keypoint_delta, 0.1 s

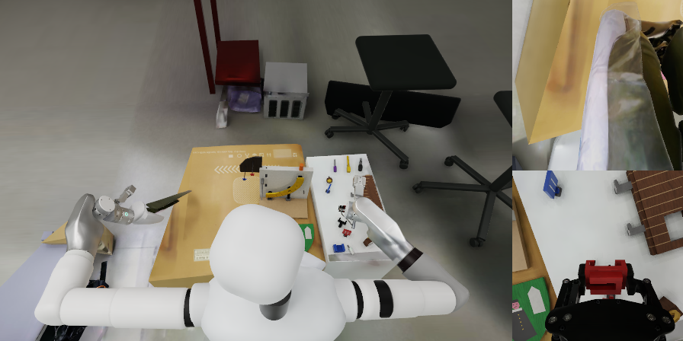R 359 1145 586, 13 87 49, 97 -1 -24, 43. L -406 1137 527, 47 86 21, 83 -51 23, 70. Camera 1250, -1 83 56, 100 1 0

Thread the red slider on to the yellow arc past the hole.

R474496497546484514463484536 L500500500500500500500500500
